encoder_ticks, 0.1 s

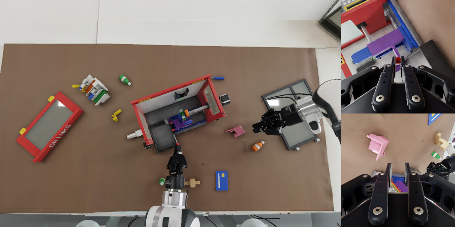R joints 17 19 -34 -109 44 86 90, 502 -350 119, -31 67 -68, -75 26 61, 24. L joints -69 12 1 -138 112 118 -36, 418 -26 79, 96 -10 -26, -18 46 -87, 12. Camera 451 20 890, 14 -2 -99, 0 -100 2
2246,2266,1661,812,2553,3021,3071,24,1268,2184,2065,476,3324,3391,1634,12

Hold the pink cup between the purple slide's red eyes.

2201,2368,1664,843,2661,2978,3223,23,1269,2188,2065,481,3324,3393,1634,0
